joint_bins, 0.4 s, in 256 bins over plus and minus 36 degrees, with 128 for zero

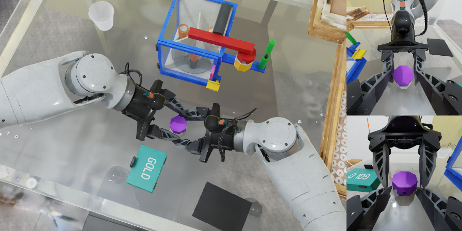R joints 119 55 -147 -73 28 -9 54, 370 22 17, -4 92 -39, 100 4 -1, 56. L joints 46 -39 -19 -94 -31 11 -44, 371 24 51, 2 -77 -64, -100 -2 -1, 55. Camera 123 -42 834, 32 10 -94, 30 -95 0

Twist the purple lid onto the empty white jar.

128 94 141 101 146 135 144 180 122 163 116 110 114 124 108 182
